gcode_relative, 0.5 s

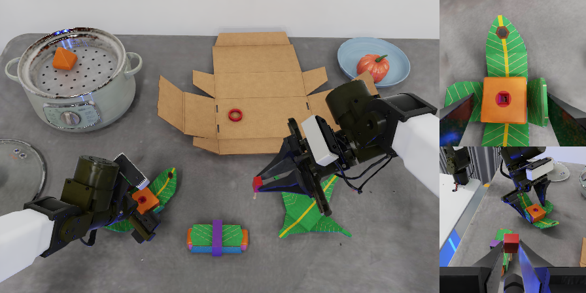R 280 -69 188, -15 85 -50, 99 17 0, 16. L 319 154 37, 48 -33 -81, -71 -69 -14, 74. Camera 1 9 689, 57 -1 -82, -1 -100 1

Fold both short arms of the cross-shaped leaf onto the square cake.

T1 G91 G1 X0.0 Y0.0 Z0.0 A0.0 B0.0 C0.0 S0.0
T2 G91 G1 X5.6 Y5.7 Z7.9 A-6.1 B6.1 C-0.1 S53.5
